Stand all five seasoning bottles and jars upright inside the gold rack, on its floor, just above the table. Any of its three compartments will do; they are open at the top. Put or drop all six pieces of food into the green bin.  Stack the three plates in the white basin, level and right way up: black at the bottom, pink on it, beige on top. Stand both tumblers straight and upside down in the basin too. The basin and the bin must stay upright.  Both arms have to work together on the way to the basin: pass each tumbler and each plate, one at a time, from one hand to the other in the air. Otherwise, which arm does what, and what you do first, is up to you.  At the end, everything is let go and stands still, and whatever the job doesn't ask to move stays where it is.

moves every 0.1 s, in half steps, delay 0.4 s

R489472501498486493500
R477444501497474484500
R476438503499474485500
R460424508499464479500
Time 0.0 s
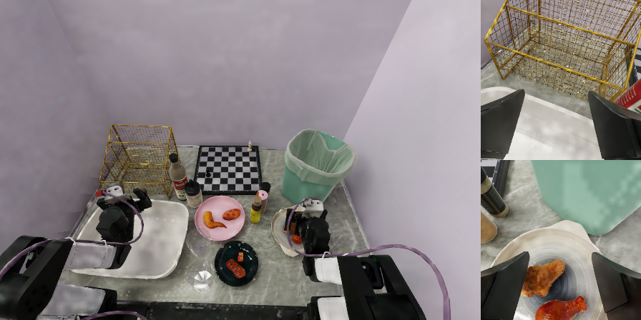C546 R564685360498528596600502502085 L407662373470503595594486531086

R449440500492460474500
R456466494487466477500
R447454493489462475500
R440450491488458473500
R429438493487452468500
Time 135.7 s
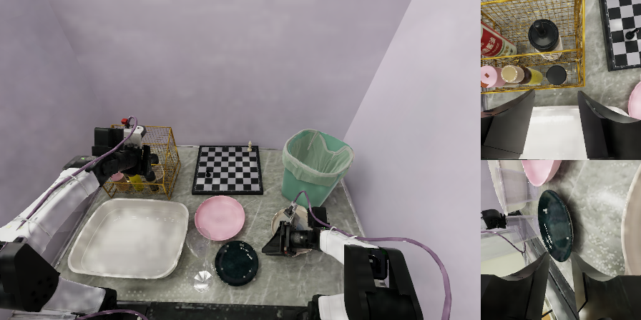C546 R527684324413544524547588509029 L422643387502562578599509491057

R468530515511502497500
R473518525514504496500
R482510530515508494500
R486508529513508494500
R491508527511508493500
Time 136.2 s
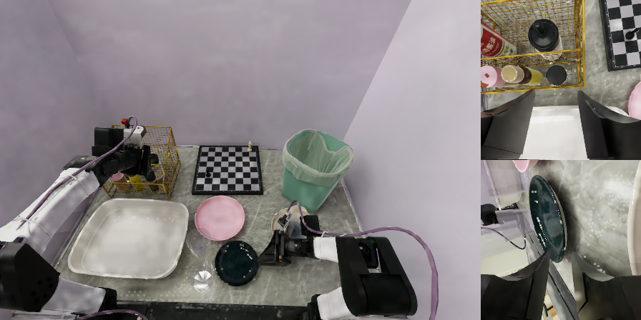C546 R521692317411543517544590505029 L422643387502562578599509491057

R496506524508508494500
R501506523508508494472
R504508520506508494472
R505508518506506494482
R505506518506506494500
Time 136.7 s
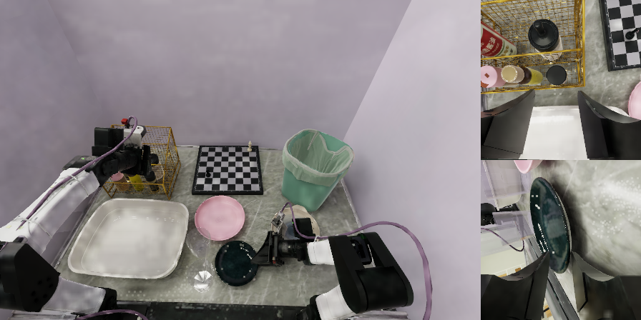C546 R517692318411542518544590508029 L422643387502562578599509491057

R505506518508506494500
R503504518508504494500
R505474523509502497498 L513500487497500491500
R508444532512502502498 L527498475494498481500
R510418539513500504498 L538498466492498474500
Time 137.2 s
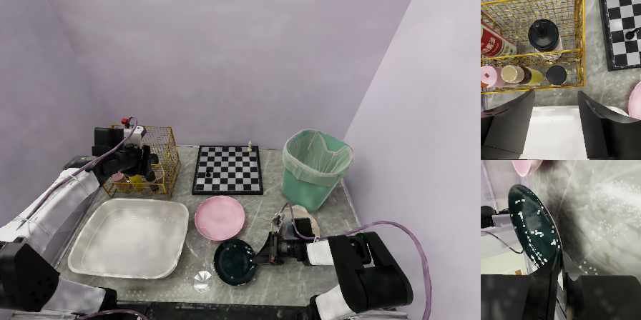C546 R517693319412543520545589507004 L422643387502562578599509491057

R515398551521502507498 L548496457490498467500
R522392549520504511498 L552498452489498463500
R524404535516504509498 L549504453487498464500
R517408539515506511498 L547510454484498465495
R508408551517508512498 L545520454482498467495
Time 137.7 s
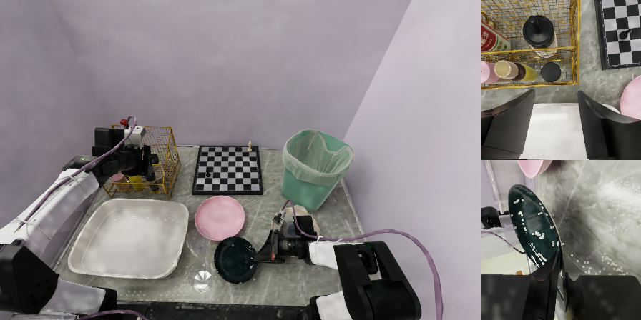C546 R518686321412542522544589508004 L425642384505563577600501493057

R505402563519510513498 L543524453482498467500
R503412562519510513498 L535526459482500471500
R485418571516514509498 L535520459484500472500
R467424575514516509498 L535518459485500470500
R454424590513520506498 L538520456483500467500
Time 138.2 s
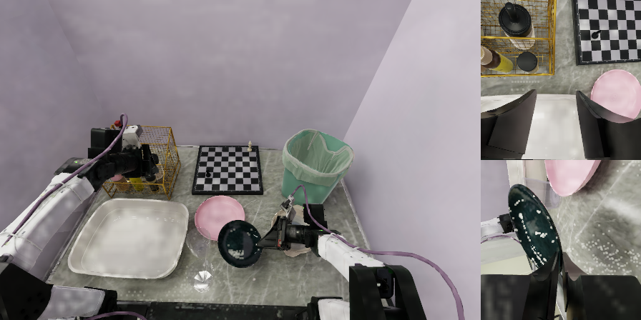C546 R521673328411536528540591511004 L432639378515564576598481496052

R462434584516520503498 L531520462486500472500
R459440592515526501498 L531518464486500472493
R453444592511528497498 L531518464485500470493
R438442598510530495498 L534518461483500467495
R452444589514528496498 L528516467488500473500
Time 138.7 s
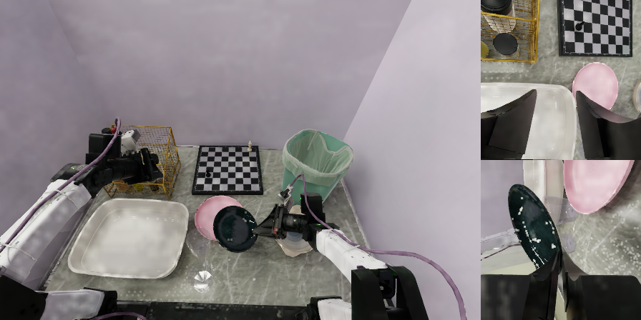C546 R515664335411531532536593509004 L437639373524564573594465499052

R455440593512532496498 L528514467488500471500
R456438595509534492498 L530514466487500468500
R446434600508534490498 L532514466488500467500
R452434594506532489498 L538512462486498460494
R468444584503530490498 L541512459486498453494
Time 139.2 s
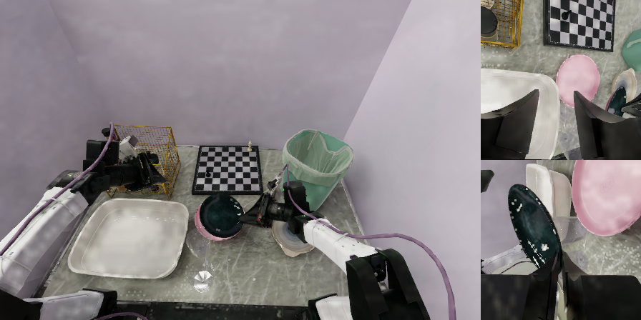C546 R504661343415536538539592502004 L441640367532564570587451504046

R489458566502526492498 L543512457485496449500
R500468552506522496498 L545510458486496445500
R504472539509516497498 L546510469486496445500
R503470537511514497498 L545510479487496449500
R501466536515512501498 L540508488491498457500
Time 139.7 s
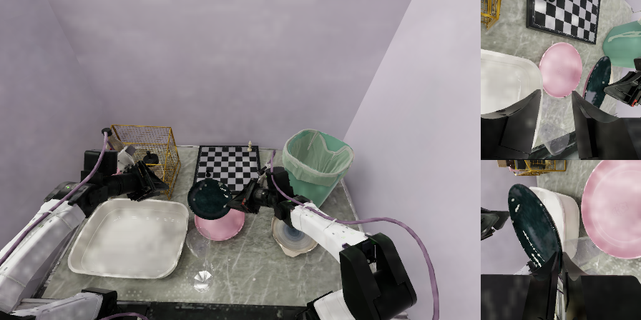C546 R495654354421542545545589495004 L447642360544561566575434511040

R501462536516510501498 L535508497495500471500
R498460537516510501498 L529506501498502480500
R498460537516510501498 L528506505499504489500
R498460537516510501498 L525510506500504494500
R498458537518508502498 L522520505
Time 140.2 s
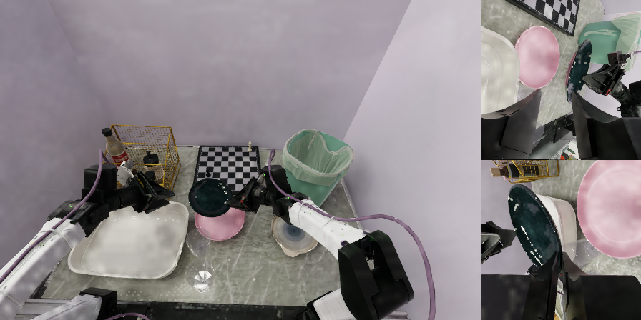C546 R495656354424546546547588491004 L452645355555552565554418520040

R498458537518508502498 L519528506
R498458537518508504498 L510530508
R498458537518508504498 L504528508
R498458537518508504498 L500526506
R498458537518508504498 L501524504
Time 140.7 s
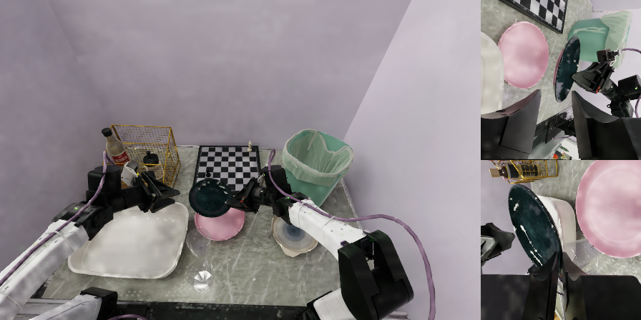C546 R495656354424546546547588490004 L457643356559548565550415517040

R498458537518508502498 L501526504
R498458537518508504498 L499526502
R499460535518508504498 L499526502
R500466532516508503498 L499526502
R498468531516508503498 L499526502
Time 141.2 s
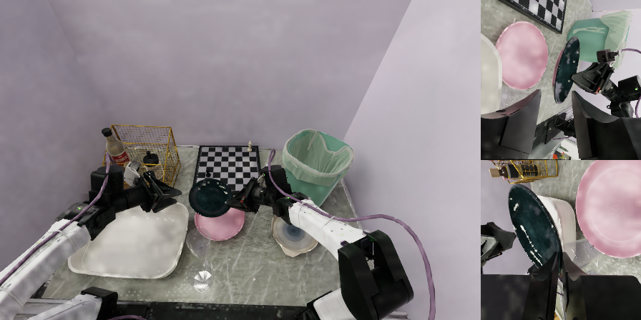C546 R495656354424546546547588490004 L457643356559548565550415517040

R498468531516508503498 L499526502
R498468531516508503498 L499524502
R499468529516506503498 L499516502
R499466529516506503498 L499506502
R499466529516506503498
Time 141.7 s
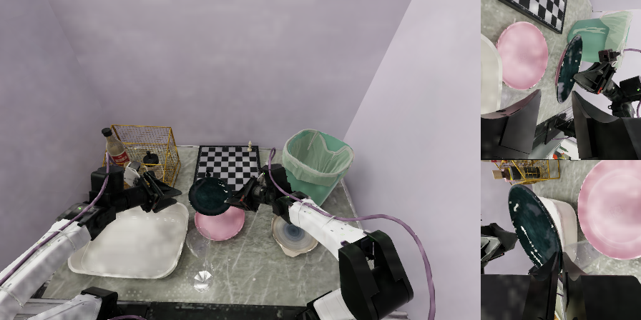C546 R495655355424546547547588491004 L457644356558549565550415518040

R499468529516506503498
R499466529516506503498
R499466529516506503498
R499466529516506503498
R499466529516506503498
